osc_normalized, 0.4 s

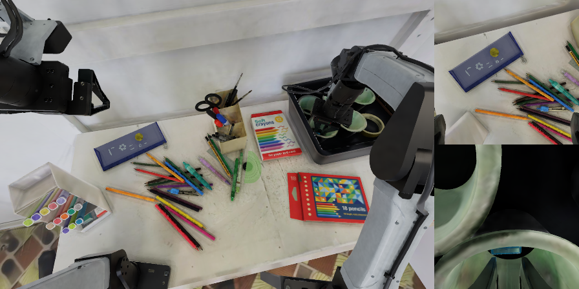R 441 -265 49, -1 1 -100, -33 -94 0, 19. L 271 280 321, 48 1 -88, 3 -100 0, 98. Camera 58 -1 567, 51 9 -86, 10 -99 -4

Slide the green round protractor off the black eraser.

[-0.001, 0.021, 0.337, -0.010, -0.008, 0.012, 0.61, 0.000, 0.000, 0.000, 0.000, 0.000, 0.000, -1.00]
